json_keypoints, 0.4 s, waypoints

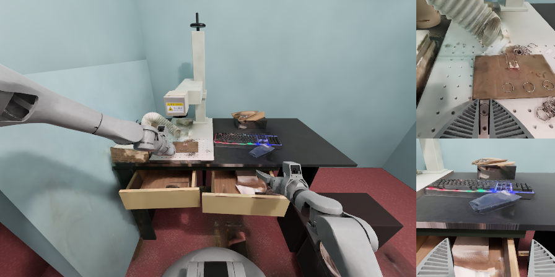R 423 -270 9, 91 0 -41, 0 -100 0, 119. L 578 234 17, 72 -3 -69, -4 -100 1, 13. Base. Camera -121 26 510, 87 0 -50, 0 -100 0
{"right": {"points": [313.6, -269.9, 57.9, 423.2, -200.8, 8.6, 423.1, -339.6, 9.2]}, "left": {"points": [492.0, 238.5, 100.6, 577.7, 217.7, 17.5, 579.1, 251.0, 17.3]}, "base": [0.0, 0.0, 0.000]}

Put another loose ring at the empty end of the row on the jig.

{"right": {"points": [313.7, -269.9, 58.1, 423.2, -200.8, 8.7, 423.1, -339.6, 9.3]}, "left": {"points": [491.9, 238.1, 119.8, 577.7, 219.6, 36.8, 579.0, 247.9, 36.6]}, "base": [0.0, 0.0, -0.001]}
